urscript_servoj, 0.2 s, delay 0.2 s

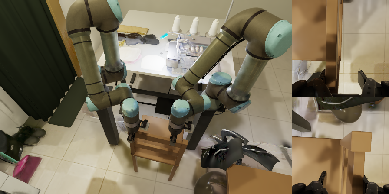R joints 209 -84 137 -144 -90 39, -303 -121 15, -2 0 -100, -99 15 2, 61. L joints -66 -82 134 -141 -90 -237, -306 102 19, 2 0 -100, -99 15 -2, 61. Camera -765 -1 959, 63 5 -78, 8 -100 0
servoj([3.6510, -1.4718, 2.3967, -2.5151, -1.5663, 0.6721]) # right
rq_move(78) # right
servoj([-1.1584, -1.4343, 2.3329, -2.4560, -1.5643, -4.1317]) # left
rq_move(79) # left

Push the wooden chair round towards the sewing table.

servoj([3.6685, -1.5422, 2.3435, -2.3842, -1.5698, 0.6846]) # right
rq_move(1) # right
servoj([-1.1356, -1.5221, 2.3121, -2.3489, -1.5677, -4.1225]) # left
rq_move(0) # left
